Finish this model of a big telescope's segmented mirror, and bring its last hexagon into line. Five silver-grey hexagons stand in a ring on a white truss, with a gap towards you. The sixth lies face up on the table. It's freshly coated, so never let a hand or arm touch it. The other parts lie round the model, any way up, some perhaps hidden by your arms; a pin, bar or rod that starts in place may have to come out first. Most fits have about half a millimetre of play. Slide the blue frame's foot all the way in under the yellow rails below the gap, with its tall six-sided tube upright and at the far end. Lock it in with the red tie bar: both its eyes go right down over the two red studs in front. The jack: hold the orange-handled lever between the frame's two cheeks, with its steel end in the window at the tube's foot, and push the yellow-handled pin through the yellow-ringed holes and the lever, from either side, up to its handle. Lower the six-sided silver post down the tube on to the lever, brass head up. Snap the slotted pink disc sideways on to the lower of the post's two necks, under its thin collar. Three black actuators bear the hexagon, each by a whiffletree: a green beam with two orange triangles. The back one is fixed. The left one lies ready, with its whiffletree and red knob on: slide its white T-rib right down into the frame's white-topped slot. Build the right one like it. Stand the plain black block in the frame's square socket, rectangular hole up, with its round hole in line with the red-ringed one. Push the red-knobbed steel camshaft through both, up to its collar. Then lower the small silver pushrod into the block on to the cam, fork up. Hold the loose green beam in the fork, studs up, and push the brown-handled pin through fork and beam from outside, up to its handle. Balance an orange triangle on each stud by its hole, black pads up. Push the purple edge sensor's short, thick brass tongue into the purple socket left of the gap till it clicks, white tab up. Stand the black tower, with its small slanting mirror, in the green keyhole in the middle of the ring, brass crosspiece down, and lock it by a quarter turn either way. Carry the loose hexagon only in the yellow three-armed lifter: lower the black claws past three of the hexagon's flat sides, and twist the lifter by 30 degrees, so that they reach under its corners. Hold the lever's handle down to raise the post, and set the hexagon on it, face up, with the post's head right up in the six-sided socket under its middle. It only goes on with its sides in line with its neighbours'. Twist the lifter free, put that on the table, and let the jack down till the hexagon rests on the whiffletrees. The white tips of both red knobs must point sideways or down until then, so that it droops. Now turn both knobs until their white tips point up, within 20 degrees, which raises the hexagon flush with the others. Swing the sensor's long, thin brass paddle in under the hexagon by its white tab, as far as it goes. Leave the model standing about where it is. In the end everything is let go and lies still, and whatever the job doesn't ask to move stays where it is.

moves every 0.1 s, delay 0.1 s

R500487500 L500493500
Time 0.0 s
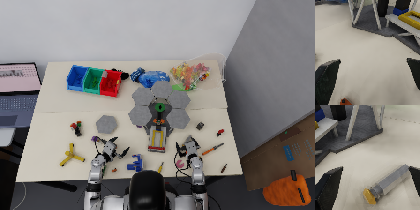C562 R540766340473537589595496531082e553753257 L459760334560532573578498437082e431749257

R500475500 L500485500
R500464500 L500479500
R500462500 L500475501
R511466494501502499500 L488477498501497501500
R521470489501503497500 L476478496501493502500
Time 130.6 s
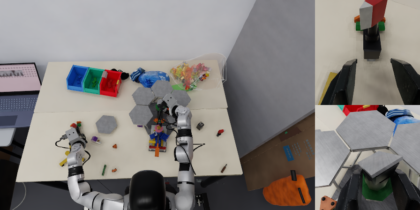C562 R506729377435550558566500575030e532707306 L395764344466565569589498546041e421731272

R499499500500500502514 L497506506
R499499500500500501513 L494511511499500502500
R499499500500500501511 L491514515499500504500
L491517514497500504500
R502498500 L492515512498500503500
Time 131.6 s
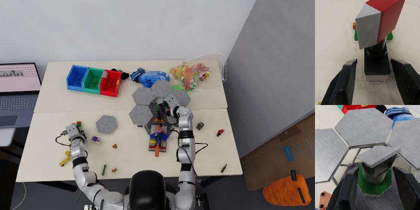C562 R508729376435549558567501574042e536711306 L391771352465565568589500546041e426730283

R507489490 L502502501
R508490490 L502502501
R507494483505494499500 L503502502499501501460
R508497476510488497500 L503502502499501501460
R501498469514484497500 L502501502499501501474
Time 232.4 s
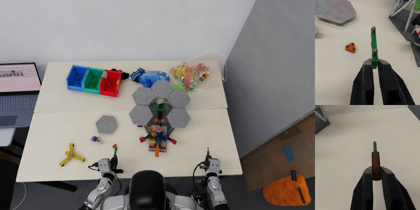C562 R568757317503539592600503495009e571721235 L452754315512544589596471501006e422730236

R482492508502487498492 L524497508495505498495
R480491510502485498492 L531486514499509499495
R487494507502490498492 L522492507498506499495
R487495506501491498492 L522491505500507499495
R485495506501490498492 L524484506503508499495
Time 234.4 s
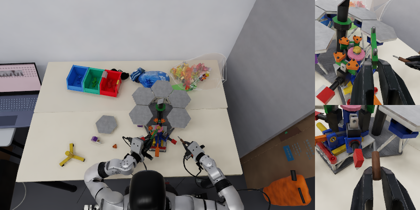C562 R536745330443541571572484568009e576714257 L499725329558526577581476447006e433733288

R489502504497492495492 L519516517498501510495
R487501506498491494492 L520517516500501512495
R485499507498490493492 L522516518502501514495
R493506502496494495492 L512511513502500510495
R495507503496497497492 L509510510502500509495
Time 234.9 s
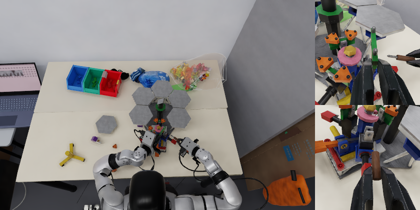C562 R529743332436547560559480578009e575714265 L507733336555539574583485445006e442731296

R494503506 L508508508503500508495
R492500508500499499492 L509507508504500508495e515502505
R494502506 L507505507504500506495e513503503
R498501504 L504503507504499504495
R500500504 L501502507504498502495
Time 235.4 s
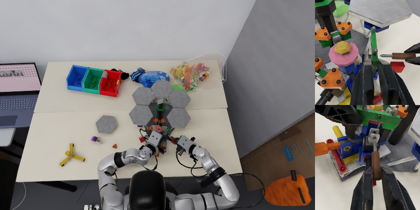C562 R525745333435550557556481581009e574716268 L510739337552544573583495444006e446732297

R501498503 L502503504503499502495
R501497503 L503502504
R501497503 L504501504
R501497503 L503500503
R501497503 L502497503
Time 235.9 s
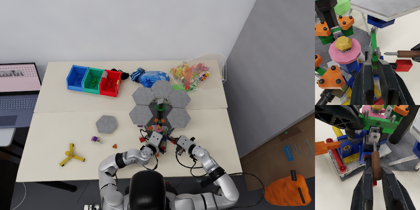C562 R525745334435551557556482581009e574717269 L510742338550545574584497445006e447734297

R501498502 L502495503
R500498501 L502494503
L502494503
L502494503
L502494503
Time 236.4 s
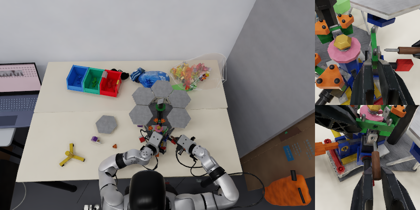C562 R526745334436550558557481580009e574717269 L510743338550544575584498446006e447734296

L502495502
L501497501
L500498500
hold
hold
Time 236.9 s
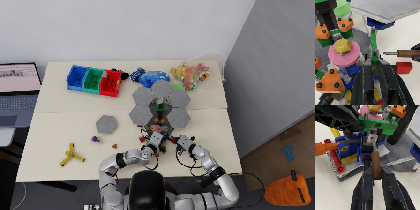C562 R526744334435550558557481580009e574717269 L511742339550543575584498445006e447734297

L499499498502501500495
L498500497503502500495
L498501498503501500495
L498503498
L500503498
L500504498
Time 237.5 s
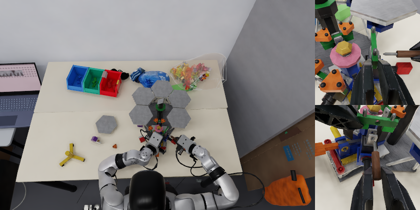C562 R526744334435550558557481580009e574717269 L511741338551540576583500444006e446734296

L499506499
L500507499
L500507500
L500507500
L500507500
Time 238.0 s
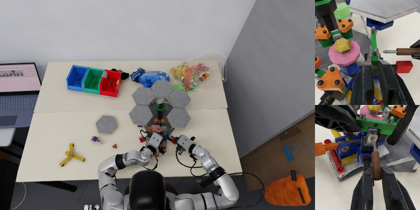C562 R526744334435550558557481580009e574717269 L511742338551540576583500444006e446735296

L500507500
L500507500
L500508500
L500509499
L500510499
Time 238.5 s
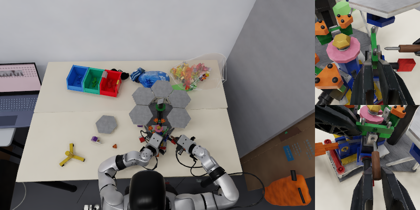C562 R526744334435550558557481580009e574717269 L511744338551540576583500444006e446736295

L500509499
L500506500
L500504500
L500503500
L500503499
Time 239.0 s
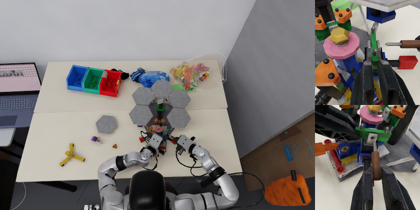C562 R526744334435550558557481580009e574717269 L511746338551540576583500444006e446737294

L500503499
L500503499
L500502499
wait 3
R500502499502499499492
R500503498504497499492
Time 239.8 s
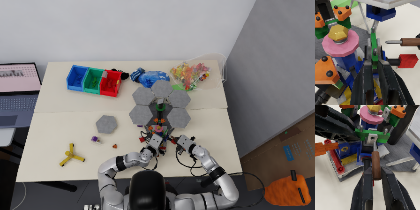C562 R526744334435550558557480580009e574717269 L511747338551541576583500444006e446737294

R500502499503497499492
hold
hold
R500502499
R499502500
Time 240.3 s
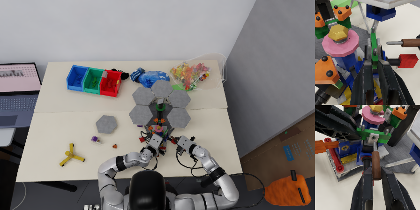C562 R526745334435549558554477581009e574717268 L511747338551541576583500444006e446737294

R497502501
R497501502
R497502502
R498503502
R498503502
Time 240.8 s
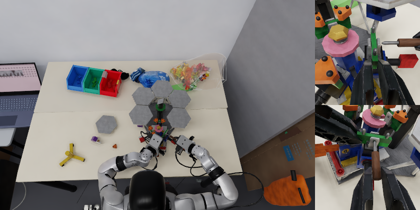C562 R524744335434548557554477581009e574718269 L511747338551541576583500444006e446737294

R498502502
R497502502
R498501502
hold
hold
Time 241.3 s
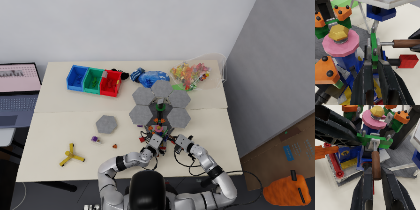C562 R523745335434549557554478581009e574719271 L511747338551541576583500444006e446737294

hold
R499501501
R498501502
R497501503
R497501503
R497501503
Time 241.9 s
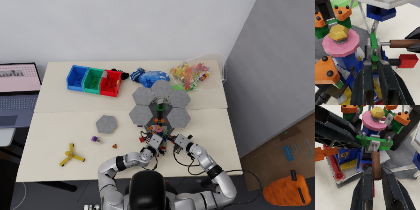C562 R522745336434549557554478581009e573719272 L511747338551541576583500444006e446737294

R497500503
R497500503500500499492
R497500503
R495501504
R494501504
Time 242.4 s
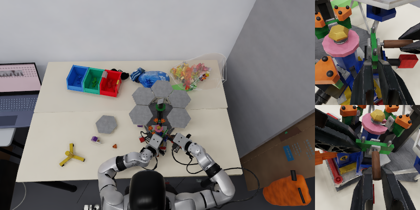C562 R521745337434549557554477581009e572720273 L511747338551541576583500444006e446737294

R496501503
R499501502
R500500500
hold
hold
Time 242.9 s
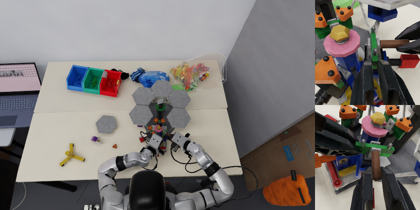C562 R520745338434549557553477581009e572721275 L510747338550541576584500445006e446737294

hold
R500500500500500500514 L501500500500501501514
R500500500500500500511 L501500500500501501510
R500500500500500500507 L499500501500500500506
L499499502
L499498502
L499499502
